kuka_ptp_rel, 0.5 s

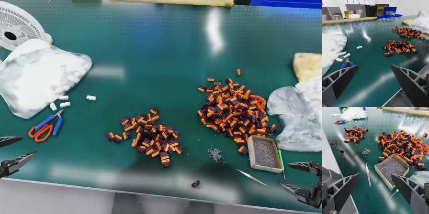R joints -165 -35 159 -108 41 12 67, 269 -398 116, 46 58 -68, 77 -64 -3, 80. L joints 145 -45 -169 -101 -33 28 -80, 254 493 199, 71 -43 -56, -51 -86 2, 80. Camera 98 28 724, 56 6 -82, 10 -100 0

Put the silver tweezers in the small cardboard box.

R: PTP_REL {A1 -0.51, A2 8.52, A3 -1.40, A4 -9.54, A5 -15.52, A6 9.93, A7 0.21}
